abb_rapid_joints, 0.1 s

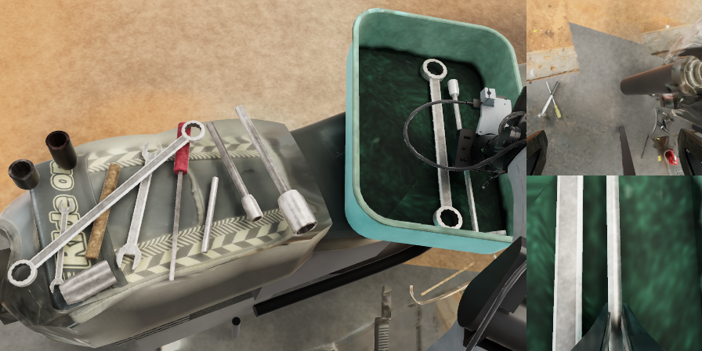R joints -39 107 92 -44 -10 -17, 383 -584 24, 49 -18 -85, -34 -94 1, 9. L joints 13 78 98 -83 5 12, 280 358 168, 46 1 -89, -1 -100 -1, 98. Camera 60 -7 752, 42 -24 -88, -26 -96 13
T_ROB_R: MoveAbsJ [-39.4,107.4,91.8,-44.3,-9.7,-16.5], vmax, fine, tool0;
T_ROB_R: g_MoveTo 9.0;
T_ROB_L: MoveAbsJ [12.8,77.9,98.2,-83.2,5.5,12.4], vmax, fine, tool0;
T_ROB_L: g_MoveTo 98.2;

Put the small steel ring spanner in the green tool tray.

T_ROB_R: MoveAbsJ [-39.4,107.2,91.4,-43.9,-9.9,-16.7], vmax, fine, tool0;
T_ROB_R: g_MoveTo 0.0;
